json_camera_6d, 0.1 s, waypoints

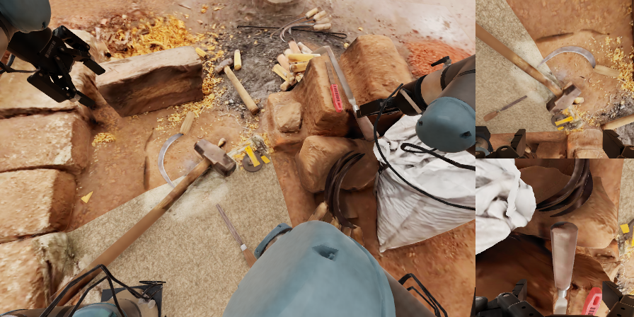R 373 -127 626, -15 5 99, -98 14 -15, 88. L -310 -155 499, 40 41 82, -2 -89 45, 87. Camera 844, 7 -46 -89
{"right": {"position": [0.373, -0.127, 0.626], "rotation": [0.141, 0.990, -0.025, -0.979, 0.136, -0.154], "gripper": 0.088}, "left": {"position": [-0.310, -0.155, 0.499], "rotation": [-0.914, 0.204, 0.350, -0.025, -0.890, 0.454], "gripper": 0.087}}

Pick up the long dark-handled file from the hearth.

{"right": {"position": [0.372, -0.127, 0.630], "rotation": [0.140, 0.990, -0.017, -0.980, 0.136, -0.144], "gripper": 0.048}, "left": {"position": [-0.310, -0.154, 0.499], "rotation": [-0.916, 0.204, 0.345, -0.027, -0.891, 0.454], "gripper": 0.087}}
